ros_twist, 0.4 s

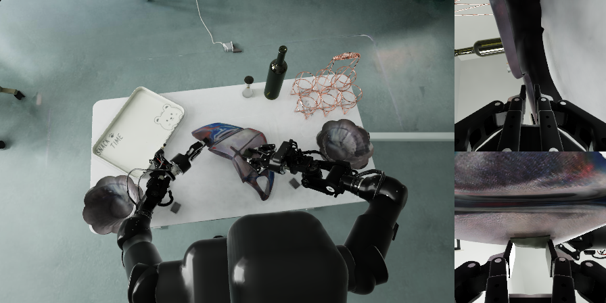R 400 -48 109, 46 74 -49, -78 60 17, 38. L 477 119 75, 67 -72 -19, -3 23 -97, 14. Camera 74 49 1166, 31 -1 -95, -8 -100 -1

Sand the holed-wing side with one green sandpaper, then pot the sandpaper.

right_twist: {linear: {x: -0.029, y: 0.031, z: 0.007}, angular: {x: -0.11, y: -0.08, z: 0.15}}
right_gripper: {position: 0.000}
left_twist: {linear: {x: 0.000, y: -0.001, z: 0.000}, angular: {x: 0.00, y: 0.01, z: 0.00}}
left_gripper: {position: 0.000}
